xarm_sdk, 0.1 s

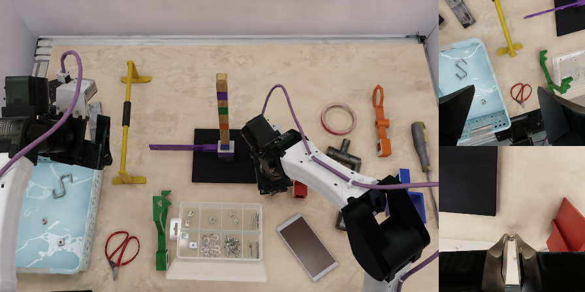R 290 -105 28, 15 2 -99, 11 -99 0, 10. L 312 282 224, 43 -23 -87, -28 -95 12, 89. Camera -7 1 983, 40 2 -92, 0 -100 -2
right.set_servo_cartesian([289.8, -104.6, 27.7, -179.8, -8.6, 6.4])
right.set_gripper_position(96)
left.set_servo_cartesian([311.6, 282.5, 224.2, 172.2, -28.1, -12.5])
left.set_gripper_position(850)

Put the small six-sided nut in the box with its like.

right.set_servo_cartesian([226.8, -118.8, 56.4, -178.8, -10.3, 27.4])
right.set_gripper_position(0)
left.set_servo_cartesian([311.6, 282.4, 224.4, 172.2, -28.2, -12.5])
